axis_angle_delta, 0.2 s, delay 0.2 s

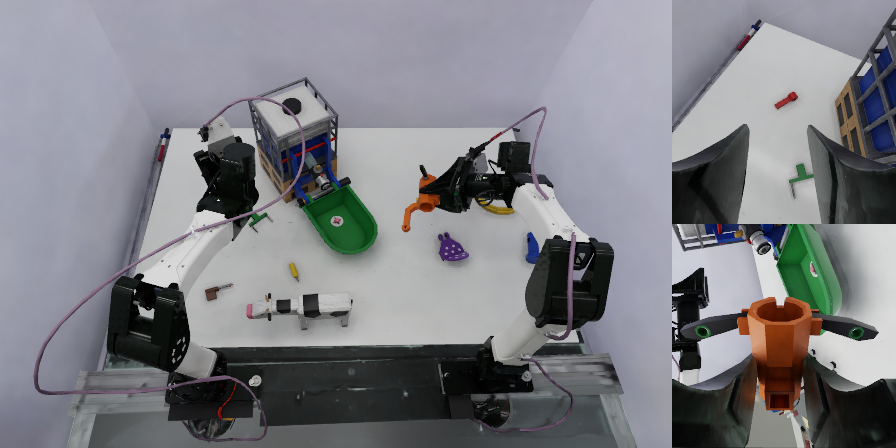R 377 -189 207, 41 79 -45, -18 -41 -89, 36. L 439 292 248, 85 46 -26, 48 -88 1, 49. Camera -169 60 981, 52 -3 -86, -3 -100 2

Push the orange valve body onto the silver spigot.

right position: -0.8 5.5 4.0; rotation: 0.70 -0.37 0.61 18.0; gripper: 0.0
left position: 0.1 0.1 0.7; rotation: 0.27 -0.95 0.16 0.8; gripper: 4.9
